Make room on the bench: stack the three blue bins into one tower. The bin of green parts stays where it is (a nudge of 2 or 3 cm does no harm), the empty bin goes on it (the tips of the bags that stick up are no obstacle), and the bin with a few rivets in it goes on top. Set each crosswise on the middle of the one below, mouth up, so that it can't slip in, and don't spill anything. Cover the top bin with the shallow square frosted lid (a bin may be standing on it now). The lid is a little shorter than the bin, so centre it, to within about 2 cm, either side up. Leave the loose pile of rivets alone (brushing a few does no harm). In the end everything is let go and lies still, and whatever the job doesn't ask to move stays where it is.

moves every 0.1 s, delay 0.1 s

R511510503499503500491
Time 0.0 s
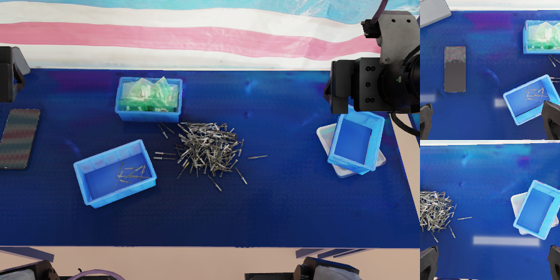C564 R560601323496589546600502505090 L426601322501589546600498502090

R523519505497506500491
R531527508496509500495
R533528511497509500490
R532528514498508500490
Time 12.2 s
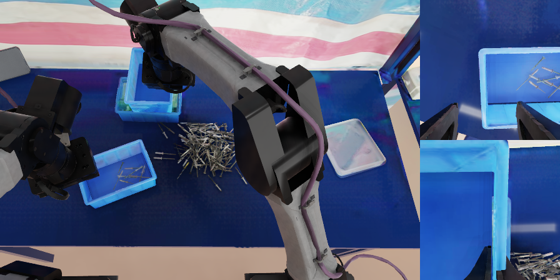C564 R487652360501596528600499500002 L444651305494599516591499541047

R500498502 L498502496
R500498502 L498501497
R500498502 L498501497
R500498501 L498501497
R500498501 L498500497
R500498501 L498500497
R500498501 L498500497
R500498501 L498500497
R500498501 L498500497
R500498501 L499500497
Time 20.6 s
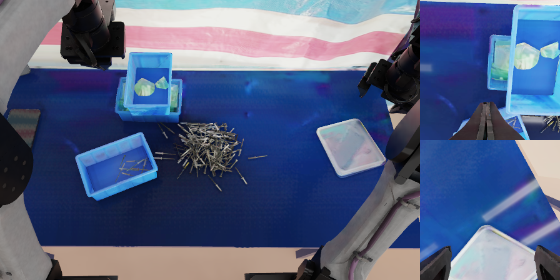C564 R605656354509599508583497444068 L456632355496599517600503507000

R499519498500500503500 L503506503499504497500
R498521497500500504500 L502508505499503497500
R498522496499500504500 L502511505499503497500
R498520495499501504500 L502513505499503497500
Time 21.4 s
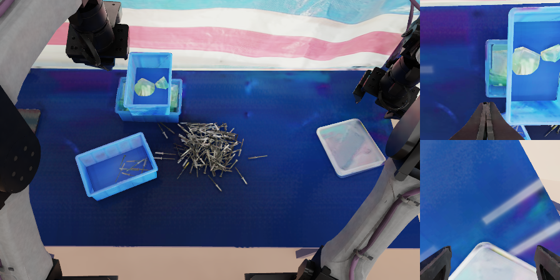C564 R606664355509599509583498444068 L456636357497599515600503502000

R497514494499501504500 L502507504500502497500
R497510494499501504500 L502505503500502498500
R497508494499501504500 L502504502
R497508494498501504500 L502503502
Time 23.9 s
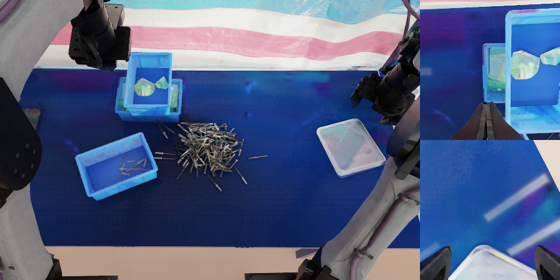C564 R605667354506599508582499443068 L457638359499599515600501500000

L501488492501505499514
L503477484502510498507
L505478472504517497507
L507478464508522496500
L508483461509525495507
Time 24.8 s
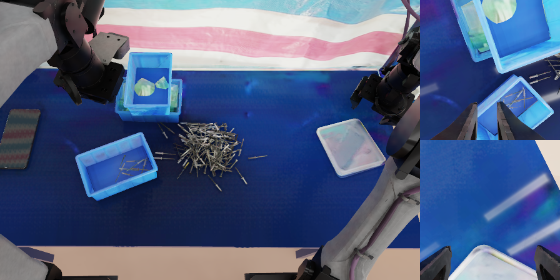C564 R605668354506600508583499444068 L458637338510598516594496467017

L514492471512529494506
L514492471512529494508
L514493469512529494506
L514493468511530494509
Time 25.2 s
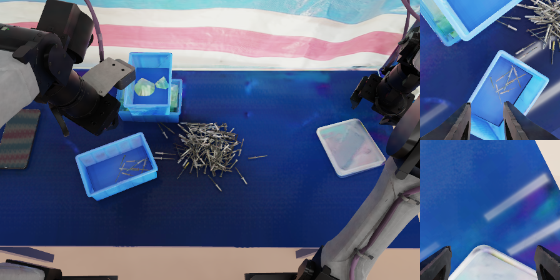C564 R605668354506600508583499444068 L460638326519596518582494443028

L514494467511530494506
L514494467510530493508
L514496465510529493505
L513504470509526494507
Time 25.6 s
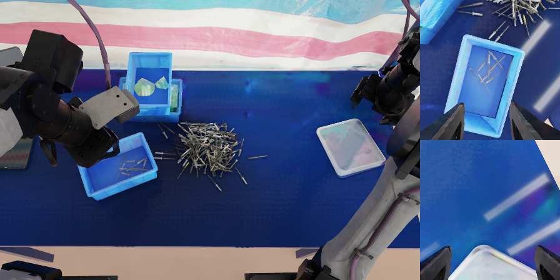C564 R605668354506600508583499444068 L462639315529594518563495423038

L511512475508522495500
L510515483506517495500
L509514493506512495500
L508509500506507496500
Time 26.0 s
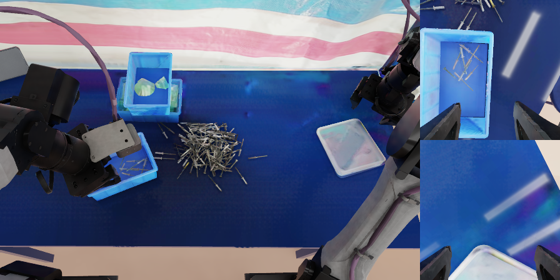C564 R605668354506600508583499444068 L463645305535593514547495412043

L507506504506504496500
L506503505506503496500
L506502505505502496500
L506502504504502497500
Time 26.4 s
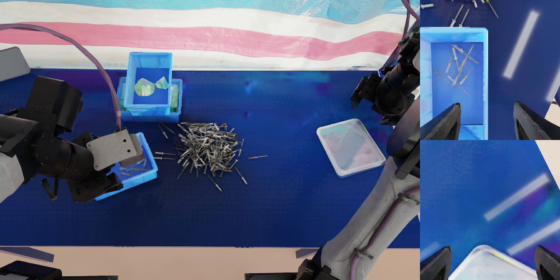C564 R605668354506600508583499444068 L463650305536592514543497410043

L505502504504501497500
L505503504503501497500
L505502503503501497500
L505499503503501497500
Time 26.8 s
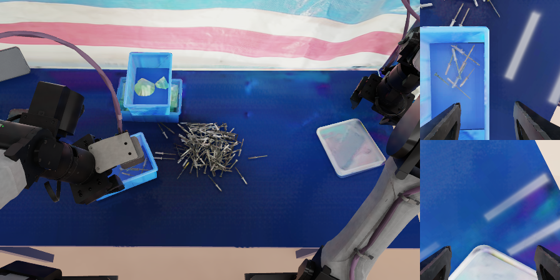C564 R605668354506600508583499444068 L463652305537592515543498410043

L505497503502501497500
L505496502502501497500
L505496502502501497500
L505496501501501497500
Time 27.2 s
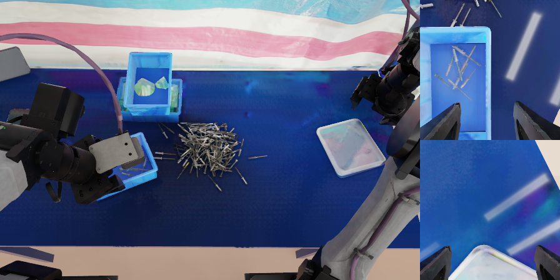C564 R605668354506600508583499444068 L464653306537591516543499410043

L505496501501501497500
L505496501
L504496501
L504496501
L504496501
L505496500
L505496501
L504496501
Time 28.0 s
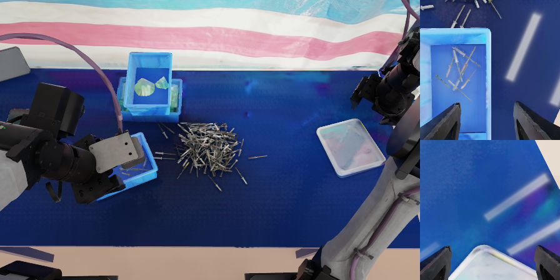C564 R605668354506600508583499444068 L464653306538591516543498410043

L504497501
L503497501
L503497501
L503497501
L503497501
L503497501
L503497501
L502497501
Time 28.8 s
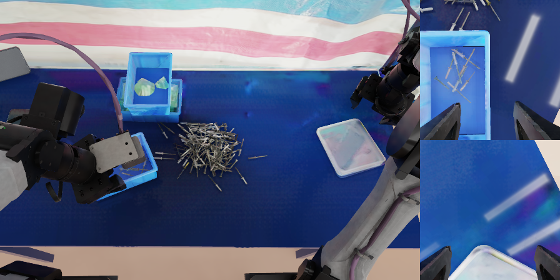C564 R605668354506600508583499444068 L464652306539591516543498410043

L501497501
L501498501
L501498501
L501498501
L501498501
L501498501
L501498501
L500498501
L500498501
L500498500
L501513501
L502528501
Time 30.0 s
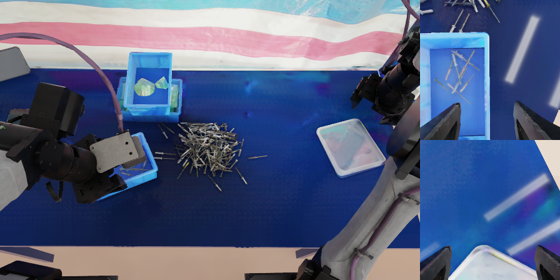C564 R605668354506600508583499444068 L465652306539590517543498410043

L502540501
L501544502
L501531506
L502519508504499500500
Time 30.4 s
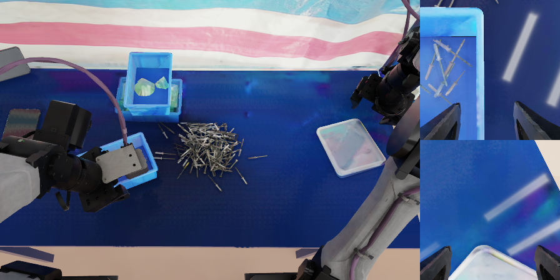C564 R605668354506600508583499444068 L464664304539591514543495410043

L502508509504499500460
L501504506503499500460
L500504502501499501478
L499504498
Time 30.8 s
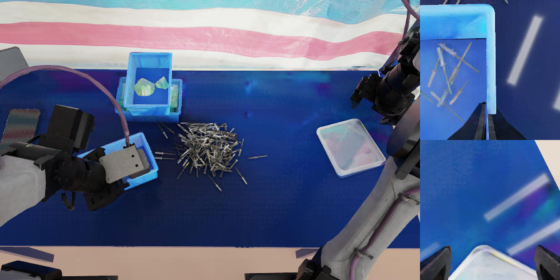C564 R605668354506600508583499444068 L465666307540590518542499409002

L499505497
L499505497
L499483498
L499461499498500501500
L501441508499502501500
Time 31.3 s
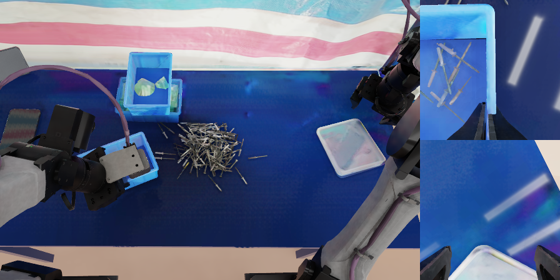C564 R605668354506600508583499444068 L465665306540590517542499409002

L502432517500504501500
L503438518497507501500
L503446516494510502500
L506457523493513502500
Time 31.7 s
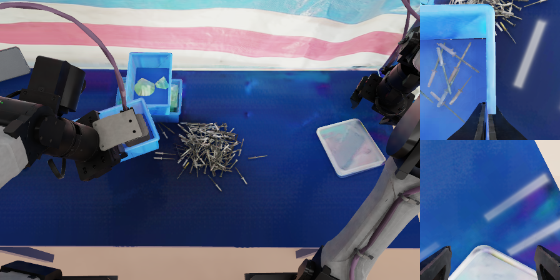C564 R605668354506600508583499444068 L467643316541589521539504408002

L507462531494516502500
L507476534495517501500
L507487533495517501500
L507494529495516500500
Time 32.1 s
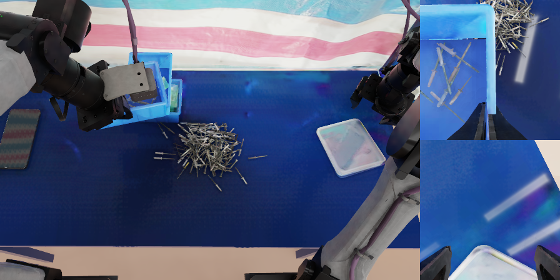C564 R605668354506600508583499444068 L470631330542590513525502403002

L507498529496516500500
L506500528497514500500
L505501524498513500500
L504502519497511500500
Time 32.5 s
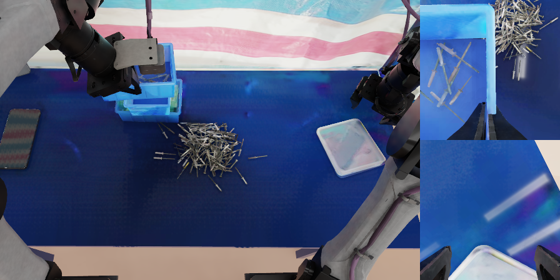C564 R605668354506600508583499444068 L473631342543590506511501401002

L502501509497508499500
L501505503497505499500
L500509498497503499500
L500511499497503499500
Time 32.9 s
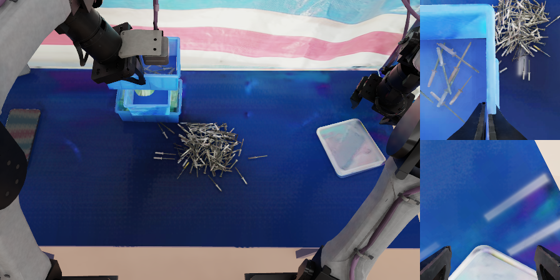C564 R605668354506600508583499444068 L474631346543590503504501400002

L500514501497502500500
L500516501497502500500
L500517502497501500500
L500516501497501500500
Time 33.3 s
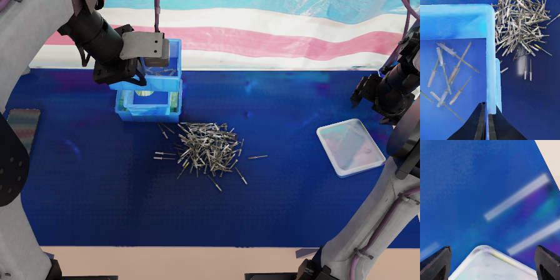C564 R605668354506600508583499444068 L475633347543590502502501400002

L500515501497501500500
L500513500
L500510499
L500509498
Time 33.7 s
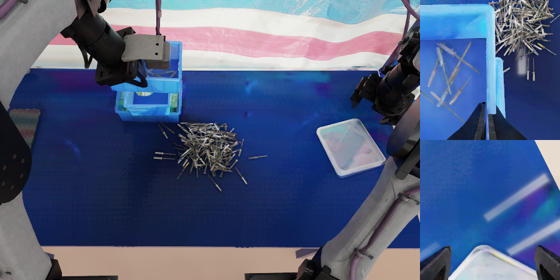C564 R605668354506600508583499444068 L475635348543590501501501400002

L500508498
L500508498497501500500
L500508497497501500500
L500508497497501500500
L500508497497500500500
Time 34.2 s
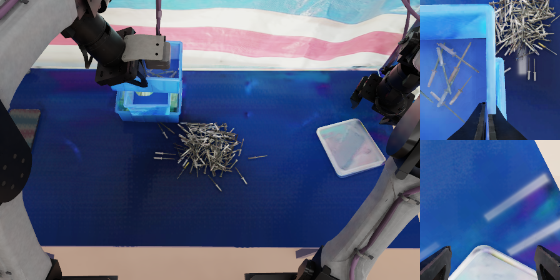C564 R605668354506600508583499444068 L475636348543590501501501400002

L500508497497500500500
L500507497497500500500
L500506498497500500500
L500506497497500500500
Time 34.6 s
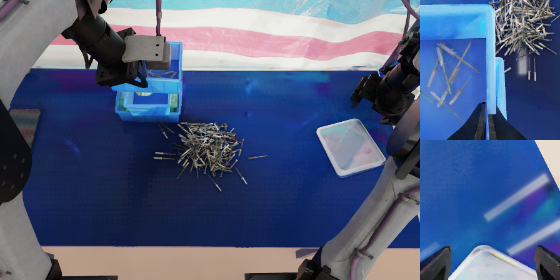C564 R605668354506600508583499444068 L475636348543590501501501400002

L500506497497500500500
L500506497497500500500
L500506497497500499500
L500506497497500500500
L500506498497500500500
L500505498
L500505498
L500505498
L500504498
L500504498
L500504498
L500504498
L500504498
L500504498
L500502498
hold
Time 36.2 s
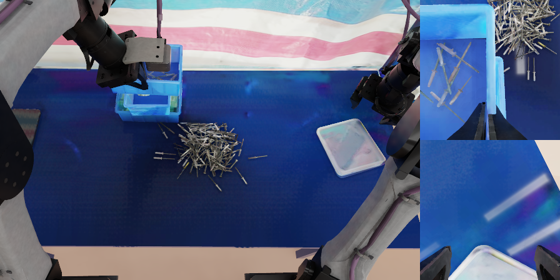C564 R605668354506600508583499444068 L475638348543590500501499400002

hold
hold
hold
hold
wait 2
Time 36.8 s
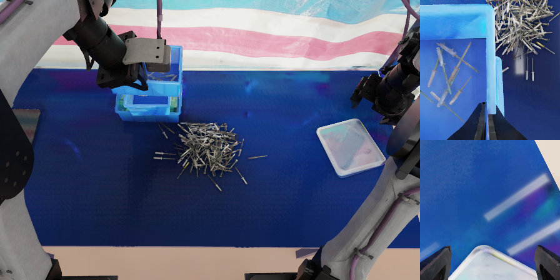C564 R605668354506600508583499444068 L475638347543590499501499400002

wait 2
L500506504500499499500
L500512508500498499500
L500517508
L500519507
L500514504
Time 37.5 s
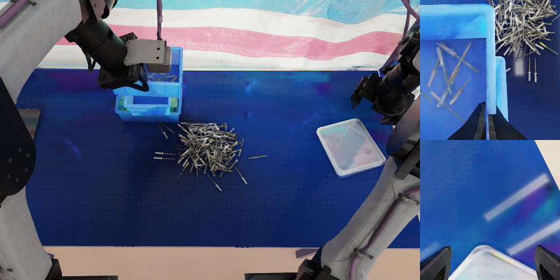C564 R605668354506600508583499444068 L475640348544590498501498400002

L500508504
R497507497 L500507502500498500537
R495514495500498500500 L499507500499498501537
R495516493 L499506500499498501525
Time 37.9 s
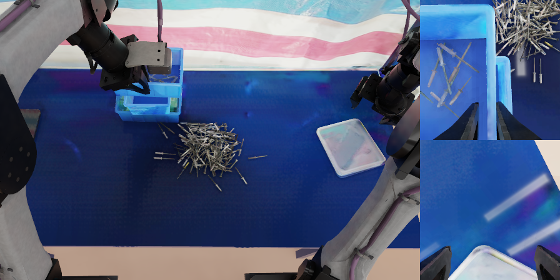C564 R605668354506600508583499444068 L475642349544590500501499400025

R496514494 L499505500
R498508498 L499490500
R499506499 L499475500
R499505498 L499465500
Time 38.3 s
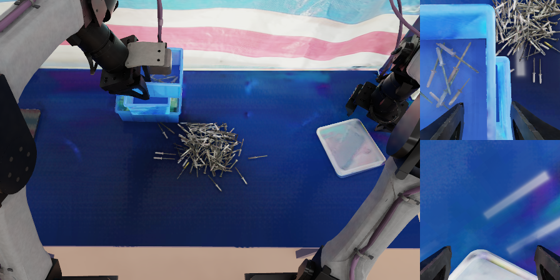C564 R604673352505600506583499444068 L475641349544590500501499400038

R494504492 L499458500
R489504485 L498459495497498501500
R486505480 L498464492495498501500
R479505475 L498479491494499502500
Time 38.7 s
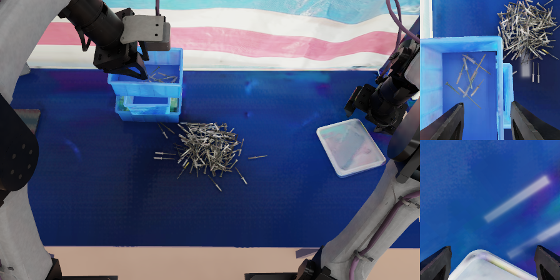C564 R603673351507599510583500444068 L476626352545589504502504400038

R474505472 L498494490494499502500
R469505469498500502500 L498504491494499502500
R467505468497501502500 L498505494496499501500
R467504468497501502500 L498505497497499501500
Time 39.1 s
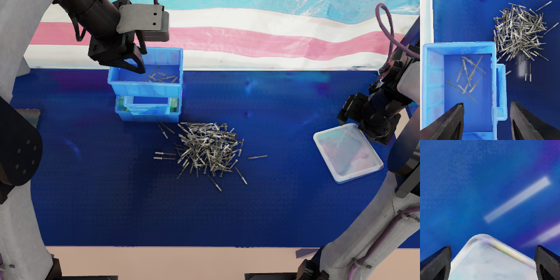C564 R597673344508599511583500445068 L475622350545590502502501400038

R466504469497502502500 L499504498497499501500
R467504468498502502500 L499505498498499501500
R467504468498502501500 L499504498
R468504468498502501500 L499503499
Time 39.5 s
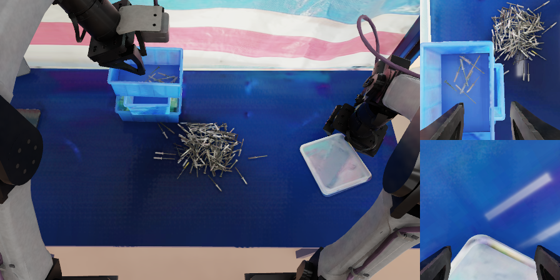C564 R588673337507599511583500445068 L475622350544590501502500400038

R469504469498502501500 L499503499
R470503469498502501500 L499503499
R470503468498502501500 L499503499
R470504467498503501500 L499503499
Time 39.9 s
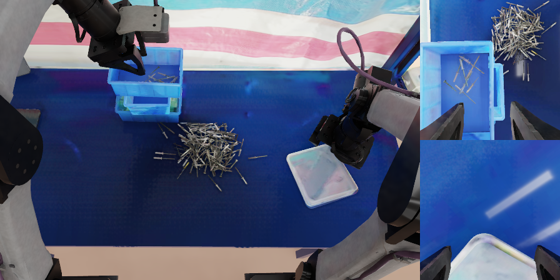C564 R579673330507599511584500445068 L475622350544590500502500400038

R470503467498503501500 L499502500
R472503470498503501500 L502494488497496500500
R475503471498503501500 L505485476495494498500
R480503475498503501500 L507480470494493497500
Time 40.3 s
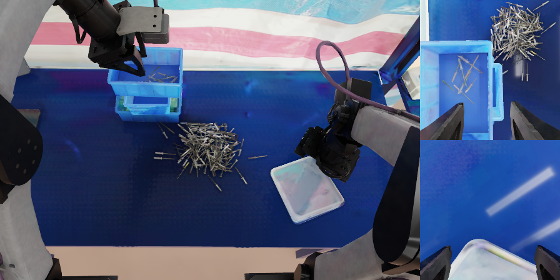C564 R570673323507599511583500445068 L475623349544590499503497400038

R482503476498503501500 L509478461495491496510
R482503476498503501500 L513482455495491495510
R481503475498502501500 L515490450494490494505
R485503478498502501500 L513492466497491495500
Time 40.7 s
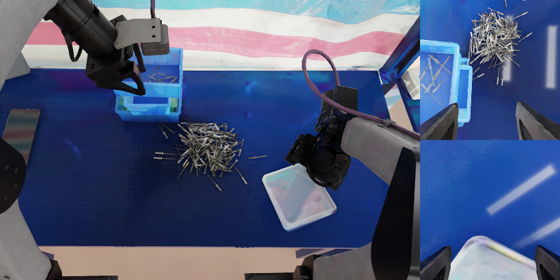C564 R565673318508599511583500444068 L477621336547588494511488401047

R485503479498503501500 L513494471497490495506
R485503478498503501500 L514495471497489494506
R482503475497502501500 L516497462495488493500
R486503477497502501500 L514493470497490494500
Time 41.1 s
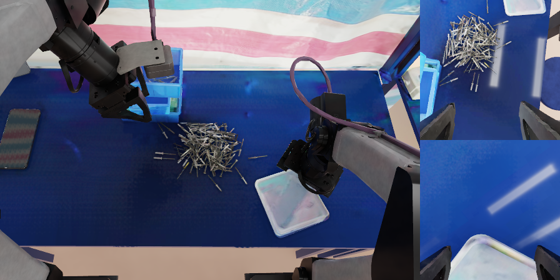C564 R561673315508599511583500444068 L480621324551586492519479404053

R485503476497503501500 L515491471497489493500
R484503475498503501500 L517493471495487492500
R483504473498503501500 L517497466493487492500
R482504471497503500500 L520494464491484491500
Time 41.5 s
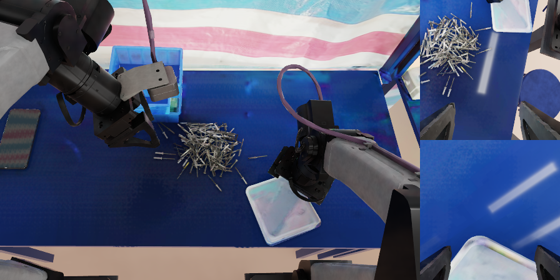C564 R555673311507599512583500445068 L483621313556582491527471408053

R481504471497504500500 L522492465490482490500
R485504474497504500500 L518493476492485491500
R486504473497504500500 L519493477491483491500
R486504473497504500500 L521493476490481490500
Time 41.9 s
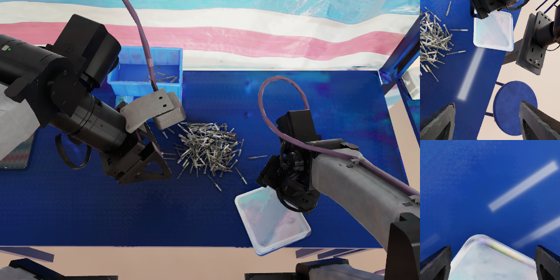C564 R549673306507599512583500445068 L488621300563577490537459417053

R483504470497504500500 L524495468487480488500
R483504469497504500500 L526491466486478487500
R490502475497505500500 L526490469486476486500
R498501481497505500500 L527490471485475486500
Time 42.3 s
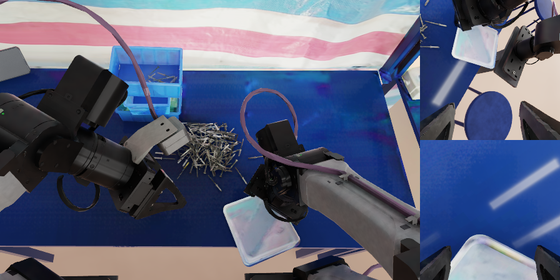C564 R542673301506599511584501446068 L494622287570571490546445431053

R503497487498505499500 L527490473485474486500
R504493490498503499500 L527489477485473487500
R507479496 L527490481486471487500
R509467503 L527490485486470487500
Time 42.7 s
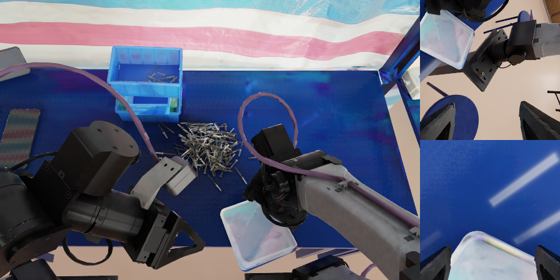C564 R542672298507599509582500443068 L501622271578562490550429450053

R508470506 L521489499491473489500
R509467502 L519493507492473489500
R510466494498497498500 L519497511493473488500
R510460494499496498500 L519504506493476488500
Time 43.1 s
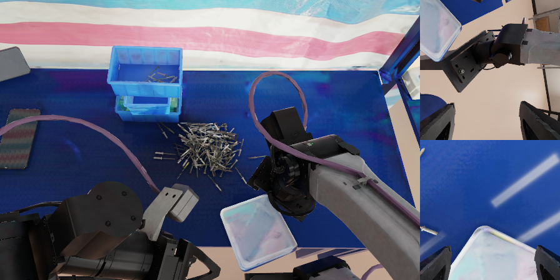C564 R543662301506599510581501442068 L505623263582557496553421468053

R518461499502492498500 L520510508493476486500
R527466501502489497500 L522513513493474484500
R530473501502487496500 L521513515494475484500
R529477504503484496500 L521512518494477483500
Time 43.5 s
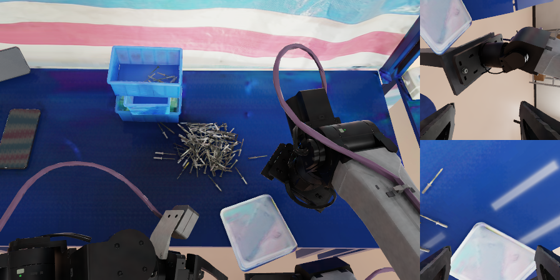C564 R549650303507599514583502445068 L509635260583556502556418485053

R527480507504482496500 L522511521495478482500
R528481510505482496500 L522514521495479481500
R520485508505484497500 L519504517497483482500
R520484510506483497500 L520500518498484481500
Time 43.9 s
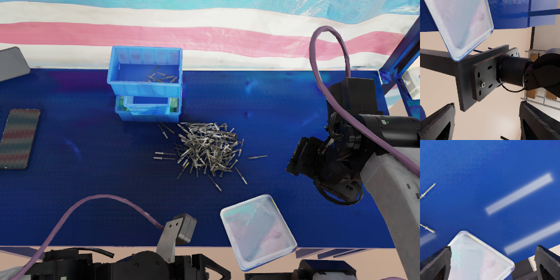C564 R558645306508598517589501454068 L511650261582556510556417501053

R522483512507482497500 L521497518498484481500
R524481514508483497500 L521500518499485482500
R519484513508484497500 L518496516499487484500
R514486513507485498500 L516489516501489486500
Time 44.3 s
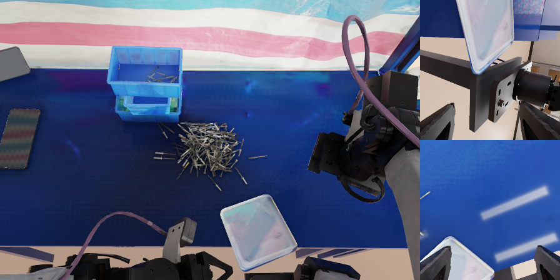C564 R566641308507597522594501465068 L514662263581556515555417511053

R513488513506486498500 L518479516503490486500
R513488514506488498500 L515484516503491490500
R511489512506490498500 L512489516503492493500
R509490511506491498500 L512488515503493494500
